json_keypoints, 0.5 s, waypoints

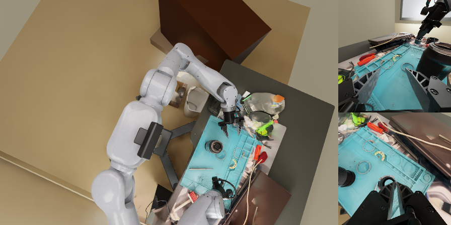R 463 -86 102, 38 27 -89, 57 -82 0, 3. L 437 195 97, 56 -72 -41, -79 -62 1, 60. Camera 120 14 1039, -7 17 -98, 92 39 0
{"right": {"points": [417.8, -117.7, 207.9, 456.9, -76.3, 101.6, 470.0, -95.4, 101.5]}, "left": {"points": [368.9, 281.3, 146.3, 405.1, 170.3, 97.7, 468.1, 220.0, 97.2]}}

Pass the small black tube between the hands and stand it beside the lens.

{"right": {"points": [467.1, 20.1, 213.7, 494.6, 69.7, 107.4, 510.1, 57.1, 107.4]}, "left": {"points": [406.8, 253.0, 146.8, 437.9, 141.3, 96.2, 502.6, 188.1, 95.9]}}
